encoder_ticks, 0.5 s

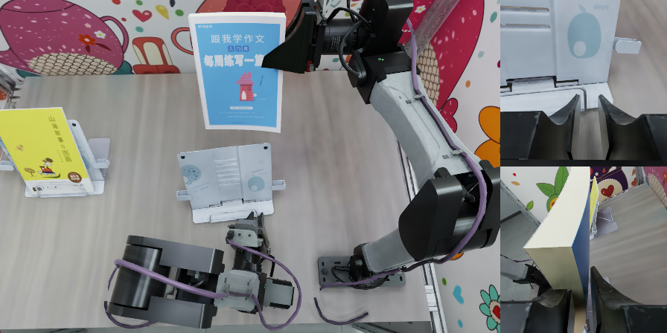R joints 9 94 80 14 -79 25, 351 -2 356, 3 100 0, 90 -3 -44, 14. L joints -100 100 28 -29 -83 -112, 131 16 46, 98 -14 -12, -12 -97 20, 20. Camera -23 28 810, 35 0 -94, -2 -100 -1
2154,3122,2957,2203,1148,2334,14,914,3186,2371,1713,1106,770,20

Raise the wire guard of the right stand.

2154,3122,2957,2203,1148,2334,0,898,3111,2399,1585,1197,732,20
